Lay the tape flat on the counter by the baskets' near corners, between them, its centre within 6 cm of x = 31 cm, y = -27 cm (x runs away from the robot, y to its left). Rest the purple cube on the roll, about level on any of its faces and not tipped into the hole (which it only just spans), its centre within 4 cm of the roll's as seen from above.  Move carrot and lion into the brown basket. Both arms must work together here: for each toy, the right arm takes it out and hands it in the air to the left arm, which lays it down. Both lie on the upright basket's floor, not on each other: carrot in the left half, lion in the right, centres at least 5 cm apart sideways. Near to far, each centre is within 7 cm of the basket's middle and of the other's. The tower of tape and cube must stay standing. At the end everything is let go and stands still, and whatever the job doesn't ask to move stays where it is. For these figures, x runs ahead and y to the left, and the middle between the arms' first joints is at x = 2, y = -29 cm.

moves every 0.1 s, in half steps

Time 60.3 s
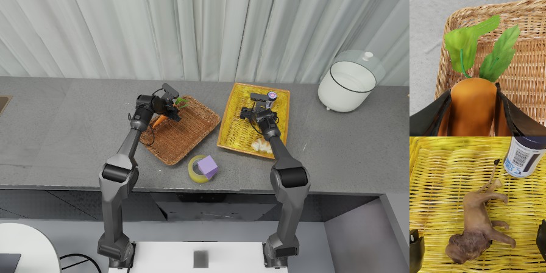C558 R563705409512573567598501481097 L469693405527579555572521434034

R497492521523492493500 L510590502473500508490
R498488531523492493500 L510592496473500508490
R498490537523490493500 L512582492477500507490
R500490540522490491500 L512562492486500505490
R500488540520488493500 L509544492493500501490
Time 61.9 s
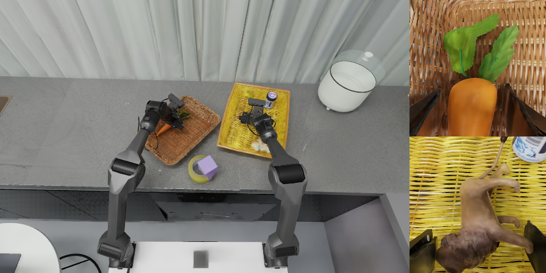C558 R562713410511574566599500483073 L469711406523587544571516432053

R506398519528460478490 L500426479513514494500
R508376515533452474490 L496402477519518491500
R509364510534450472490 L500388470525524492500
R512362508536450471490 L504384465527526492500
R507372502534448470490 L523394448527534495508
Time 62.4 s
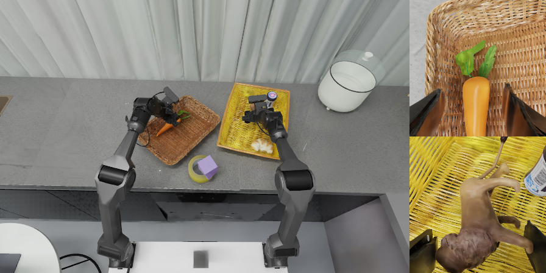C558 R561700408495571571598492515073 L469690400533578552561525424055

R500378497532448469490 L538406434527540497508
R488390492532448469490 L556422418525546502511
R478400487530448471490 L571434408525552504508
R466416479531450472490 L583442403525554504511
R458428476530450474490 L584446402525554504508
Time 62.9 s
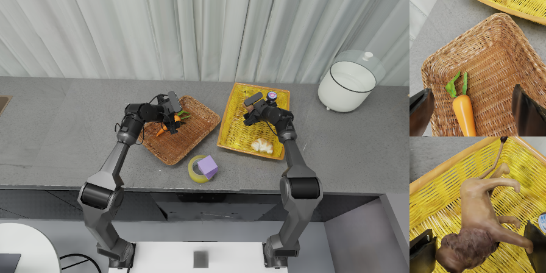C558 R553688402473567569582478553073 L479672383549569553531543415073

R449438473530452474490 L578452410521548503510
R441450469527452473490 L573458417520544501507
R437456468527452476490 L558476438511534501505
R435458469527452479490 L545492457506524500500
R434460468527450482490 L531506478499514499500
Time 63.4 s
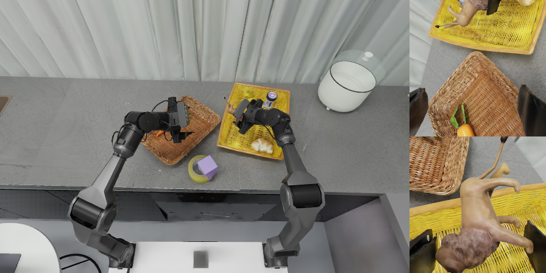C558 R537682392455566560550463578073 L490662369559563551508558419082

R434462468527452482490 L520518490492508497500
R433464466525452483490 L516520497490504495500
R429466464525450486490 L516520497489504496500
R429464464525450489490 L514520498489502496500
R429464464526452490490 L514520498489502496500
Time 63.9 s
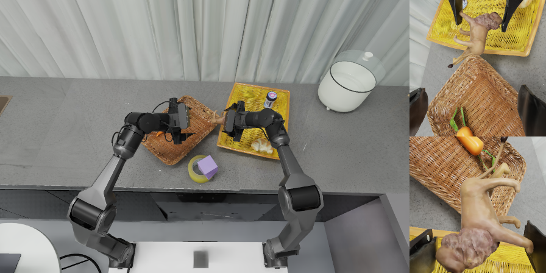C558 R520679381438566544510452587073 L490662368560563550507558419082

R441468472523460493490 L514520501492502497500
R452472481520468496490 L514520501492502497500
R469478492516482500490 L514520501490502495500
R480486502511490501490 L514518501490502495500
R491490511508500503490 L514518501492502497500
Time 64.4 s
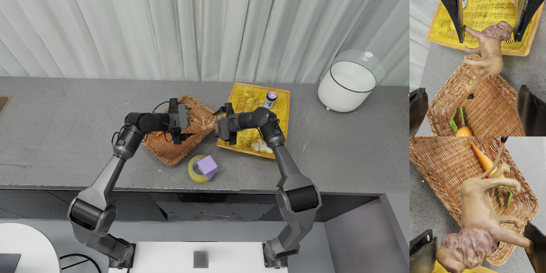C558 R511676375432565533489446583073 L490662368560563549507558419082

R496490517508504503490 L514518501492502497500
R500490518508506503490 L514518501492502497500
R502492520507508502490 L514518501492502497500
R502492520505508503490 L514518501492502497500
R502492520505508503490 L514516501492502497500
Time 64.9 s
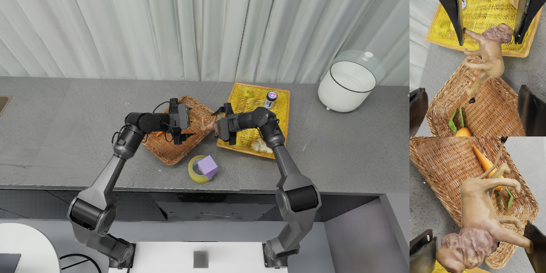C558 R511676374431565532487446583073 L491662368561563549507557418082

R503492521505508503490 L510516502493502498500
R503492521505508503490 L507512502
R503492521505510503490 L506508500
R504492520505510503490 L503508500
R504492520505510503490 L503508500
R503492521508510503490 L503506500
R504492520508510503490 L503508500
R504492520505510503490 L503506500
R503492521505510503490 L503508500
R503490521507510505490 L503508500
R504490520508510503490 L503508500
R503492521508510503490 L503508500
R503492521505510503490 L503508500
R503492521505510503490 L503506500
R504490520507510505490 L503506500
R504490520508510503490 L503506500
R503492521507510502490 L503506500
R504492520505510503490 L503504500
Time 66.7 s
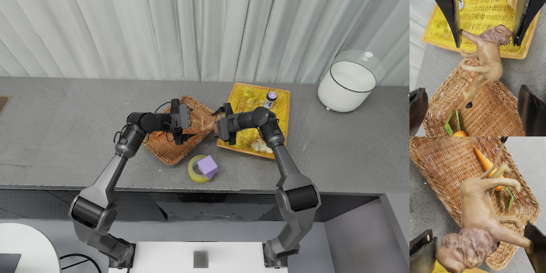C558 R510676374431565531487446583073 L492664368561563547507555417082

R504492520507510505490
R506492522508510503490
R506492522507510502490
R506492522507510502490
R506490522508510503490
R506490522508510503490
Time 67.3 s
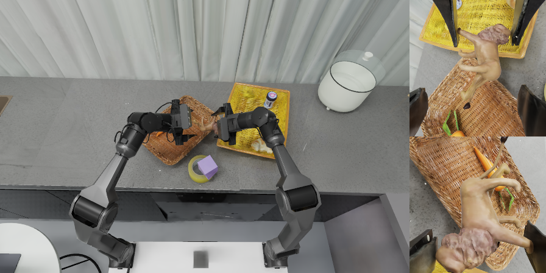C558 R510676374431565531487446583073 L492664368561564547506555417082

R506492522507510502490
R506492522507510502490
R506490522508510503490
R506490522508510503490
R506492522507510502490
R506492522507510502490
R506490522505510503490 L515516505501498499500
R506490522508510503490 L533530511506496498500
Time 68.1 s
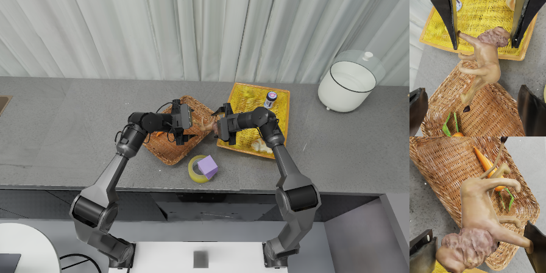C558 R510676374431565531487446583073 L494664368562563547507555417082

R506492522507510502490 L547542520507494496500
R506492522507510502490 L548550530509492498500
R506492522505510503490 L539544535508494501500
R506492522507510502490 L529536536507494502500
R506490522508510503490 L514520525505496503500
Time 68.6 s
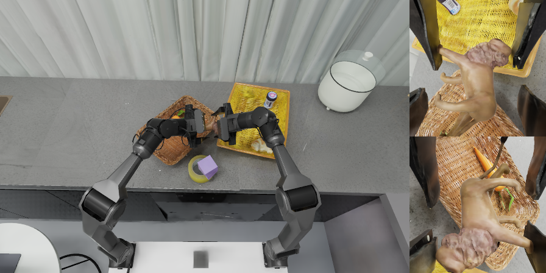C558 R510676374431565531487446583073 L503674372562562548509556417082

R506492522508510503490 L502504517507496502500
R506492522507510502490 L496490511508498501460
R506492522507510502490 L494482508510498499460
R506492522505510503490 L494484508508498501460
R507490526507512505490 L496490501507500502460
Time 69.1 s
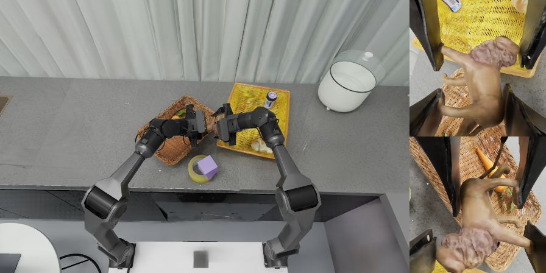C558 R510676374431565530485446583073 L504675373561562549510556418052

R507490526508512503490 L496488501507500502460
R507490526508512503490 L496488501507500502460
R507490526507512505490 L496490501507500502490
R507490526507512505490 L497490503507500502490
R507490526508512503525 L497488503507500502490
R507490526508512503525 L496488501507500502490
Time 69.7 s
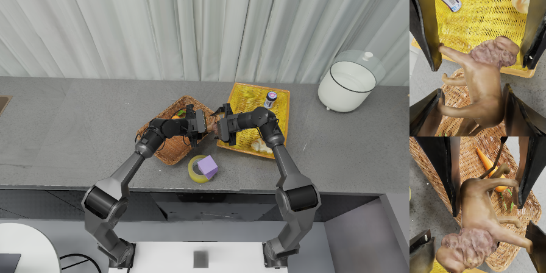C558 R510676374431565530485446583085 L504675373561562549510556418052

R507490526507512505520 L496488501507500502490
R507490526507512505500 L494488502507500502490
R507490526508512503500 L494488502507500502490
R507490526508512503500 L493490504507498502490
R507490526507512505500 L493488504507498502490
R520478520504522507500 L494486505507498502490
R534468515499532511500 L494484505508498501490
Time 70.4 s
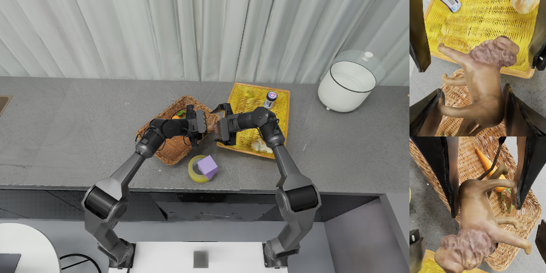C558 R511676373431565531488447584096 L504675373561562549510556418052

R558450505495544518500 L494484505508498501490
R572436500493554522500 L494484505508498501490
R585438497494560524500 L484486509502494496490
R590446496494564524500 L475488514493488493490
R597464498494564521500 L460494522480480483490
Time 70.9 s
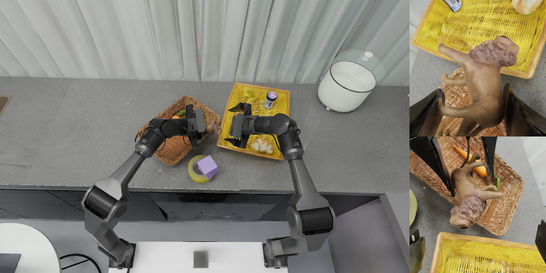C558 R524665367435560546520455587096 L503675374561562549513553416052

R599478501493564517500 L447498528469472480490
R589490507496556511500 L441504530463468476490
R576494513499548508500 L439508530459468475490
R552496523502536506500 L439512527459466475490
R535498528505526503500 L440516526459466475490
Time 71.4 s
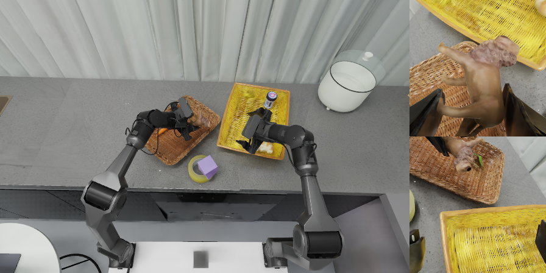C558 R536662362444560557543462582096 L492679380560565545540524412052

R525500531507518502500 L442524525459466475490
R522502534507516502500 L443530523459468475490
R522500534507516502500 L449548524460468479490
R522500534507516502500 L455564521460470482490
R522500534508516501500 L472578514468480491490
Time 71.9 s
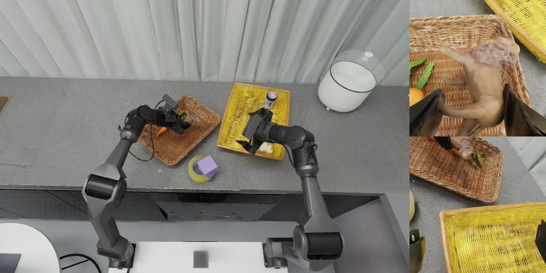C558 R537662362445560558544462581096 L481689387559569542562494422052

R521500532508514501500 L490588506477488499490
R519500534507514502500 L500582500487496503490
R519500534507514502500 L504570499494498505490
R519500534507516502500 L506552495
R519500534507514502500 L503540492
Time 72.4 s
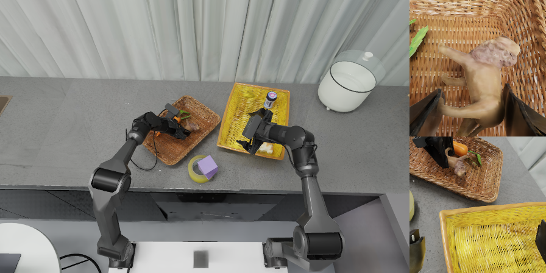C558 R537663362445560558544462581096 L481706387556574538566488426052

R519500534507514502500 L501520492
R519500534508514501500 L499504493
R519500534507514502500 L501496492501504499519
R519500534507514502500 L499494490500504500519
R519500534507514502500 L499494490500504500514
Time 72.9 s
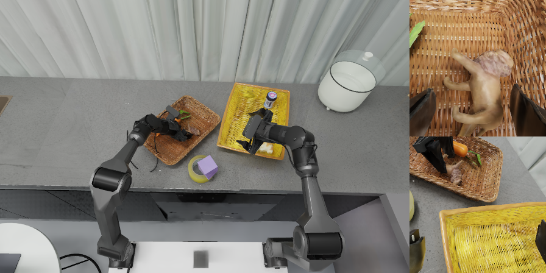C558 R537663362445560558544462581096 L481708388556573538566488426068

R519500534507514502500 L496494490
R519500534507514502500 L496494490
R519500534507514502500 L498494489
R519500534507514502500 L496494490
R517500531507514502500 L494478487501504499500
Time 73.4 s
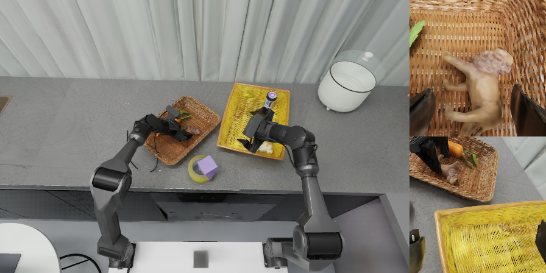C558 R538662364447559561546460579096 L481708388556573538566488426069

R513502523506510500500 L488462484503504495500
R508502515503506500500 L480430478506504489500
R506502510 L474404470509504486500
R505502509 L466390461512506487512
R505502509 L462390457511508488512
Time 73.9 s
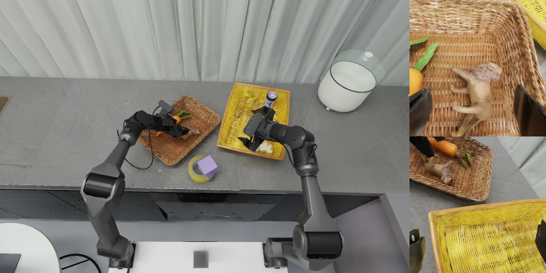C558 R539662365448558562548460578096 L477694386561566543565488425077

R505502509 L452400452510510494526
R505502509 L448408450510510496521
R505502509 L453424456510510499520
R504500507 L464438462508508501511
R502500506 L480462472506508500505
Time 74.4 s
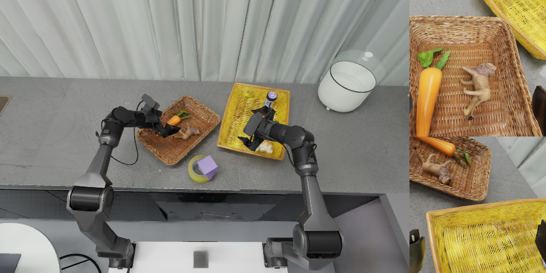C558 R539662366448558563549460577096 L467679381563563546564492423110

R503500503 L493480480501506499500
L500490484500506500500
L501492486
L501492486
L499492487
L499492487
L501492486
L501494486
L499494487
L499494487
L499494487
L499494487
L501494486
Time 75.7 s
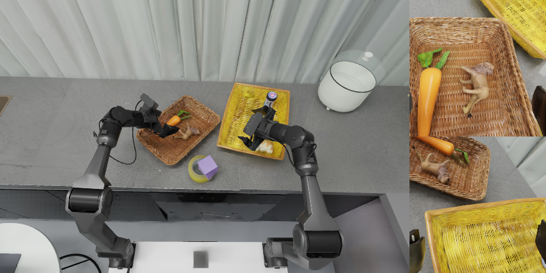C558 R539663366449558563549459577096 L467678380564563545562492422111

L501494489
L501494492
L500496494
L500496494
L502496496
L502496496
L502496496
L499496496
L499496496
L500498497
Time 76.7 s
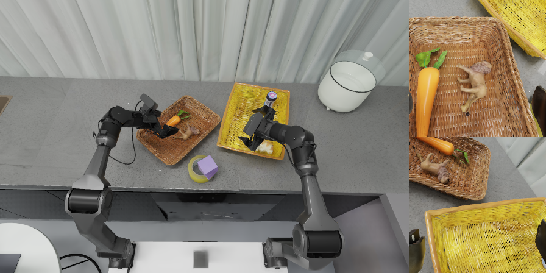C558 R539663366449558563549459577096 L467677379564563544562492422111

L500498497
L500498497
L500498497
L500498497
hold
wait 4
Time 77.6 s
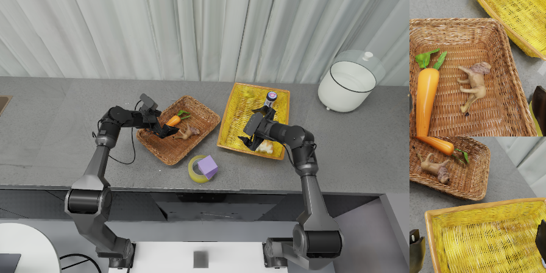C558 R539663366449558563549459577096 L467677379565562544561492421111

hold
hold
hold
hold
hold
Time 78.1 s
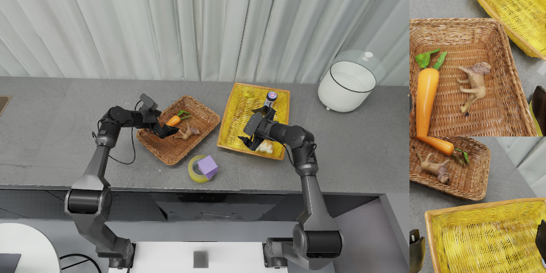C558 R539663366449558563549459577096 L467677379565562544561492421111

done
